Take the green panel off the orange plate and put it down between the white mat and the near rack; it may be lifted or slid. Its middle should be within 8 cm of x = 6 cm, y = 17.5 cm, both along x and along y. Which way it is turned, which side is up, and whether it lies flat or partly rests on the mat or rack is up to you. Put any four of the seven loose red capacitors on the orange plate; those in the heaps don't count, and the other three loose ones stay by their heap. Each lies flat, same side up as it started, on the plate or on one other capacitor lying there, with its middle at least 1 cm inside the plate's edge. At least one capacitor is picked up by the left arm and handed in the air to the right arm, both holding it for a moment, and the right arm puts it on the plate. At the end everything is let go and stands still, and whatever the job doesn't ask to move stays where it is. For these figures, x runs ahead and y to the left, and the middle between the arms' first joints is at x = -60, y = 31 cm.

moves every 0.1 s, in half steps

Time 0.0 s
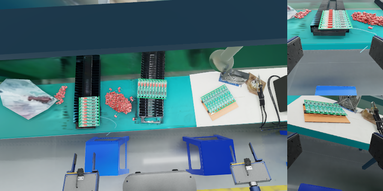C577 R622770245496539592596475515086e643750105 L424768235496537593600500504086e427753093

R508502527500496504490 L515504519498508502493
R517502555500492506490 L530506540496518502493
R520502565498492506486 L533504548494522502490
R520500565498492506489 L533504548494520504492
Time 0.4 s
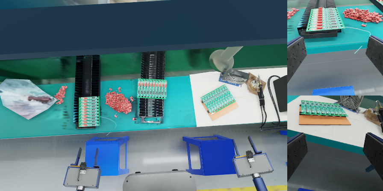C577 R626772255490541591596479520070e653751116 L429770243506541591600501493076e415755102

R520498565500490506486 L533504548496520504489
R520500563500490508489 L533504548496522502491e420496573
R520500563500492508485 L533504548496522502488
R520500565500492506488 L533504548496520502491
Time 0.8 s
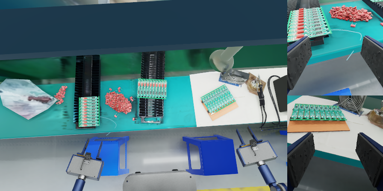C577 R630773268482542589595485526050e666748130 L436772252519545587597502477062e400754118

R518500565500490506486 L533506548496520502489
R520500565500490506489 L533506548496520504491
R522498565498492506485 L533504548494520504489
R522498565498492508489 L533504548494522502491e445464587
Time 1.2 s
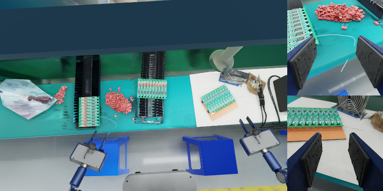C577 R633775281474542587594491533031e677740145 L443774262531550581593502463049e389750135

R520498565500492508486 L533502548496522502488
R524498566500492508489e522460569 L531504548496520502491
R524496566500492508486 L533504548496520502489
R522496565497494510489 L533504548496520502491
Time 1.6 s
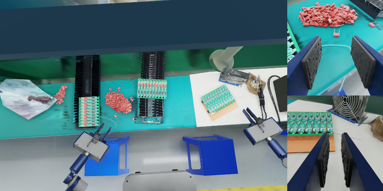C577 R638776294466542584592495539012e680734159 L450777271542554573586501450035e381742152

R510494541500498506495 L518498529498512502495
R506494536500498504494 L515498523498508500493
R508498543500496504500 L521506525498510500493
R508494543500496506500 L518504527500510500500
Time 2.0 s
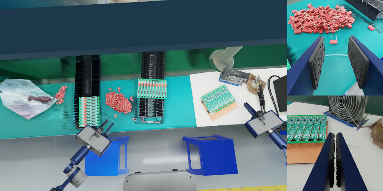C577 R639777302462542583591498542001e675738166 L453778277547556568582500443028e379737161

R506494526 L511500517
R501496520502500502496 L507502510
R497498520 L508508506
R495498520 L508508506
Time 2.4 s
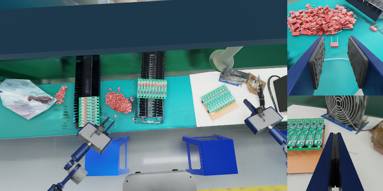C577 R639777306461541582590500543000e671739170 L454779279548556567582500442028e380736164

R497498518 L506506506
R497498514 L504504506
R499496512 L504502504
R499496512 L506502504
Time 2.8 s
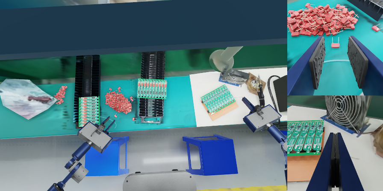C577 R637778308461541582590500543000e669740173 L454780280548556567582500442028e381736165

R499496510 L506504502
R501496510 L504504502
R501496510 L504502502
R502496506 L504500502
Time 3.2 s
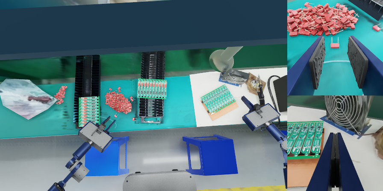C577 R637778310461541582590500543000e668740174 L455781280548556567582500442028e381736165

R504494502
R506494502
R506494502
R504494502
R502498502
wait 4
R489512523494500498500
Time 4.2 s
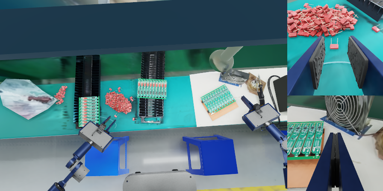C577 R636779311461542582590500543000e667740176 L455781281548556567582500442028e382737166

R477526545490500495500
R471526554490500495500
R471530554490500495500
R468520536494500496500
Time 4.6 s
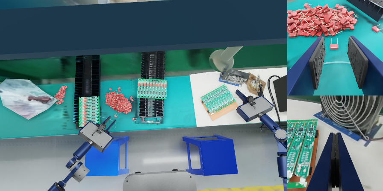C577 R631784321463549579591500542000e660738188 L455781281548556567582500442028e382737166

R463510516496500498500
R464504498
R467500488
R453500481
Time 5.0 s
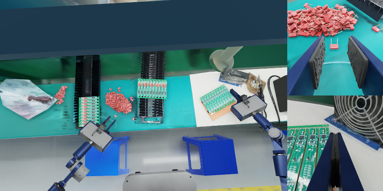C577 R623784321464549579591500542000e659738189 L455781281548556567582500442028e382736166

R441502477
R435502474 L507516512500502500500
R437502474e493516486 L515532523498506500500
R441502475e489518487 L515530523
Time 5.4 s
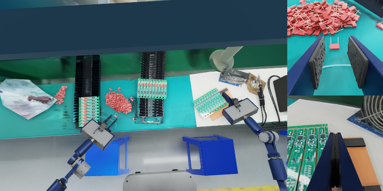C577 R611785316464550579591499542000e659740186 L457785283549557566580500440028e383736169

R451502479 L511520521500502500500
R461500484 L509518515
R476500493 L504508508
R480502493 L502504504
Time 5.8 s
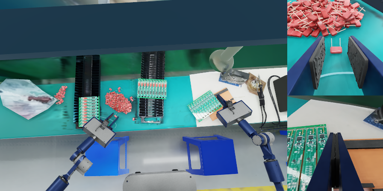C577 R604785313464550579591499542000e657742184 L458788286550557566580500440028e385736172

R480500491 L502502502
R480500491 L502502502
R484502493 L502502502
R486502495 L502502502
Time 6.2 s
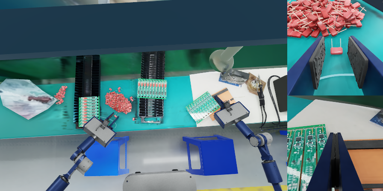C577 R601785312464550579591499542000e656743184 L459788286550557566580500440028e386736172

R488500495 L500502502
R488500495
R490500497 L500502500
R490500497 L502502500
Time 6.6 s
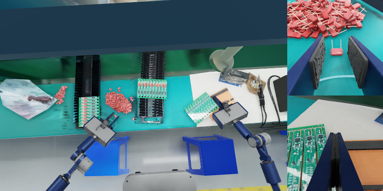C577 R599785311464550579591499542000e655744184 L459788287550556566580500440028e386736172

R492500498
R494500498
hold
hold
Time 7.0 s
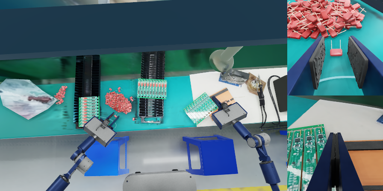C577 R598785311464550579591499542000e655744183 L459788287550556566580500440028e386737172

hold
hold
hold
hold
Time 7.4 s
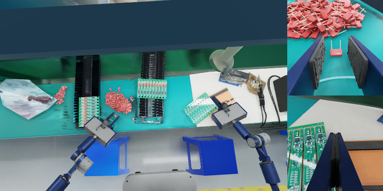C577 R598785311464550579591499542000e654745183 L459788287550556566580500440028e386737172

hold
R479504483
R456506465
R467506474
R473504480
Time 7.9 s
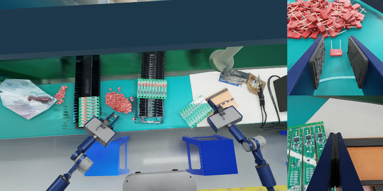C577 R591785306464550579591499542000e652748180 L459788287550556566580500440028e386737172

R467504478
R465504476
R479502487
R482504491
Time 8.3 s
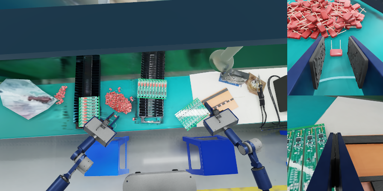C577 R586786302464550579591499542000e649751178 L459788287550556566580500440028e386737172

R482502491
R482502491
R484504493
R488502493
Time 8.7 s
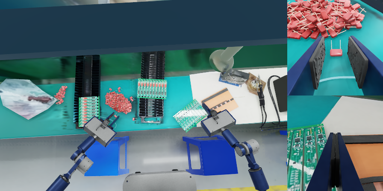C577 R583786301464550579591498542000e646752177 L459788287550556566580500440028e386737172

R490502493
R490502495
R490502495
R490502495
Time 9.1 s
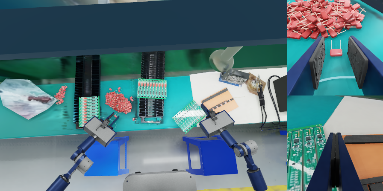C577 R581786300464550579591498542000e645753176 L459788287550556566580500440028e386737172

R494502496
R496502498
hold
hold
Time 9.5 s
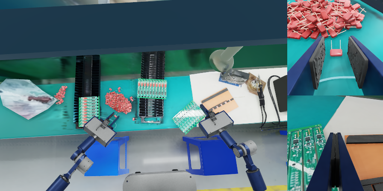C577 R580786300464549579591499542000e644753176 L459788287550556566580500440028e386737172

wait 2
R506482502
R512464503
R505466484504496502514
R498478466508490504507
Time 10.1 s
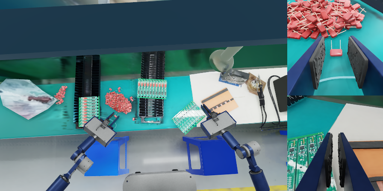C577 R580781297461548579590500544007e648752175 L459788287550556566580500440028e386737172

R491490451510488507500
R487500441510488507500
R484500439510488507506
R486502439510486507506
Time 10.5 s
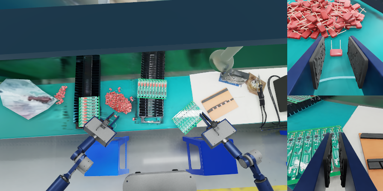C577 R577780285452540578585501552009e657751167 L459788287550556566580500440028e386737172

R485500441512486507507
R485500441512488507500
R484500439510488507505
R487500443510488507500
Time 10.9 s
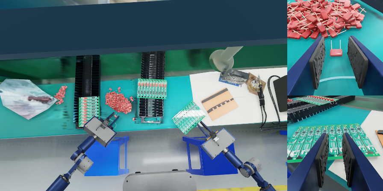C577 R573781272442531575579501561017e667745163 L459788287550556566580500440028e386737172

R494500466506492504500
R496502474504494502500
R492500471506494502500
R492502471506494502500
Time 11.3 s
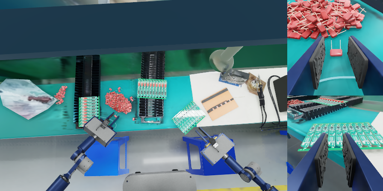C577 R571781265438527573576500565017e673738165 L459788287550556566580500440028e386737172

R495504478504494502500e517474521
R496506492504496502505e507482520
R498510500502498500505
R498510500
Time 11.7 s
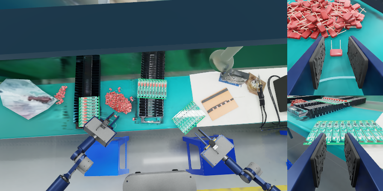C577 R571783263436525572575500566022e675735168 L459788287550556566580500440028e386737172

R498508500
R498508500
R498508502
R498508502
